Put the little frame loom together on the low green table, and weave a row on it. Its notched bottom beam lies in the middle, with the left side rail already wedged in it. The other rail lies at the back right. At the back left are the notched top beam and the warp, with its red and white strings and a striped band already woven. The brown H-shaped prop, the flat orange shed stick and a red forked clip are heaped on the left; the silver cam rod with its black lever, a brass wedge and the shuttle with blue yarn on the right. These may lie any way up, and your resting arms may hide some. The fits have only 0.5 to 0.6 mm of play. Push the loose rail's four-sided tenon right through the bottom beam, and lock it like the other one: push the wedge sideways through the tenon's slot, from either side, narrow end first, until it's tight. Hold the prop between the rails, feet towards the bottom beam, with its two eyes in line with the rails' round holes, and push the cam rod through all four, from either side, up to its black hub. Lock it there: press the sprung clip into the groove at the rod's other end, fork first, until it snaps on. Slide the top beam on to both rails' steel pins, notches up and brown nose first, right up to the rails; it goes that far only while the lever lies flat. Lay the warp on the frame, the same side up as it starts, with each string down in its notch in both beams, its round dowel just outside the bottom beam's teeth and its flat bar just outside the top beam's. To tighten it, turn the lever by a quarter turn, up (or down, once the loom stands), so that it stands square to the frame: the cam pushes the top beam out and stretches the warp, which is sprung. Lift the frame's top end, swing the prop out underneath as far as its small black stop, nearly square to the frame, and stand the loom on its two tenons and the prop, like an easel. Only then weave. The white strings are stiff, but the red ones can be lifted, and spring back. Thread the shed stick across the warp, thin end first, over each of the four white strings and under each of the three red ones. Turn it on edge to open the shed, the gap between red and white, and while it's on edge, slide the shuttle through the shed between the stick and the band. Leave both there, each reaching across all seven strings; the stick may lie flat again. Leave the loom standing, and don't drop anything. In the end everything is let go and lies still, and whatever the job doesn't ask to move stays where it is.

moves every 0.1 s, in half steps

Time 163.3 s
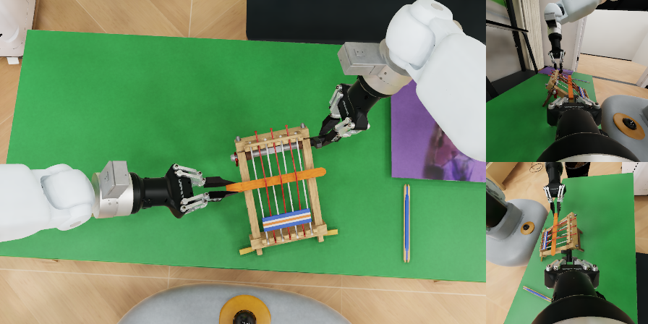C575 R538778333462588472480521596017e592669278 L499777311591540512520485403015e390669277

L499498506463498492490
L499500506463498492490
L500502502463500492490
L500502502463500494490
L500502502463500494490e526510519
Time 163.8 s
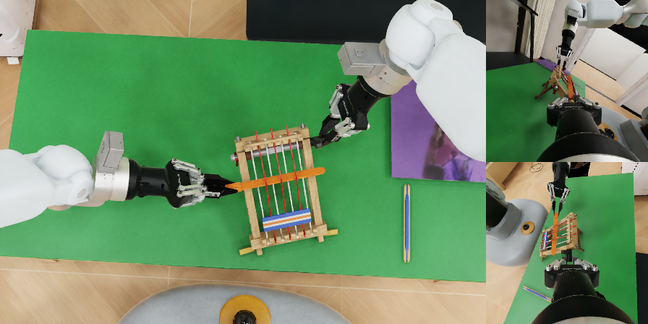C575 R538778333462588472480521596017e592669278 L499777311593536501519455413015e391673278

L500502502463500492490e531512523
L496508498463502494490
L494508501463500494490
L498504502467500493490
L502502502471500495490e532512521
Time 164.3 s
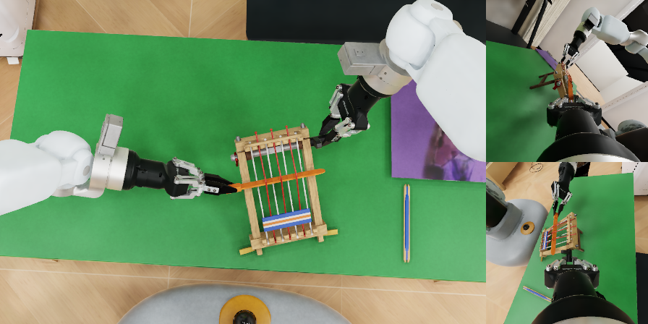C575 R538778333462588472480521596017e592669278 L499776311596526490513426434015e397678282

L502500502479500496490e532502521
L498504496484502498490
L496502498492500499490
L498504498
hold
